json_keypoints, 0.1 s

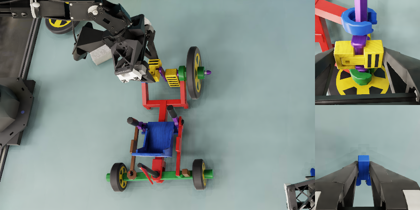R -157 -328 38, 22 6 -97, -13 99 3, 11. L 83 14 90, -15 -27 -95, 99 0 -16, 51. Camera -244 -205 707, 34 29 -89, 10 -96 -27
{"right": {"points": [-183.4, -335.1, 155.2, -154.6, -343.9, 38.0, -158.7, -313.0, 38.9]}, "left": {"points": [101.4, 46.0, 203.9, 118.1, 13.9, 84.1, 48.4, 14.2, 95.1]}}

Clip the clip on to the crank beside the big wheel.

{"right": {"points": [-179.8, -310.4, 177.7, -165.5, -303.7, 58.3, -166.0, -283.9, 61.0]}, "left": {"points": [101.3, 46.0, 203.9, 112.3, 14.0, 85.1, 54.2, 14.1, 94.2]}}
